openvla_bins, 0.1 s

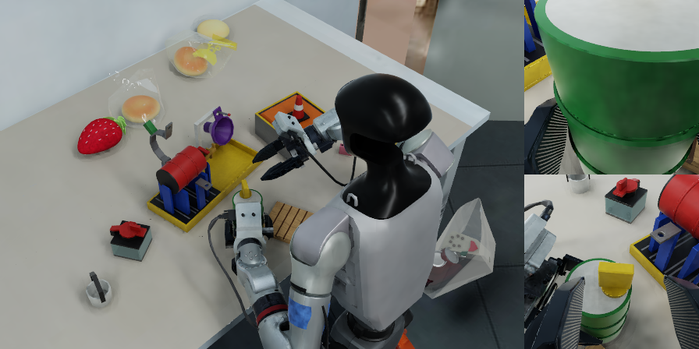R -1 -13 1300, -86 50 8, -33 -67 67, 46. L -29 90 1361, -2 -51 86, 100 -4 0, 65. Camera 1089, 0 -70 -72

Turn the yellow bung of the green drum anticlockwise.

126 129 128 128 128 128 143 126 128 127 128 127 127 160
